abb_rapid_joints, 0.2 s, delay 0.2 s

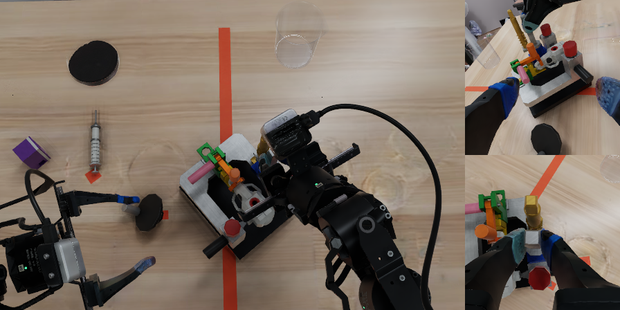R joints 8 21 -25 98 21 3 -50, 341 -63 137, 62 35 -70, 49 -87 -1, 12. L joints -21 -56 65 72 -6 -22 -56, 245 101 159, 27 -95 -16, -93 -21 -30, 69. Camera 129 -4 816, 30 -1 -95, -4 -100 0
T_ROB_R: MoveAbsJ [8.3,20.6,-25.3,97.9,20.6,3.3,-49.7], vmax, fine, tool0;
T_ROB_R: g_MoveTo 12.0;
T_ROB_L: MoveAbsJ [-21.0,-55.9,64.6,71.7,-6.1,-22.1,-56.3], vmax, fine, tool0;
T_ROB_L: g_MoveTo 68.9;

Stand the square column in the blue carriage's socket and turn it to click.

T_ROB_R: MoveAbsJ [10.4,23.0,-25.3,96.3,23.5,9.7,-48.5], vmax, fine, tool0;
T_ROB_R: g_MoveTo 0.0;
T_ROB_L: g_MoveTo 70.3;
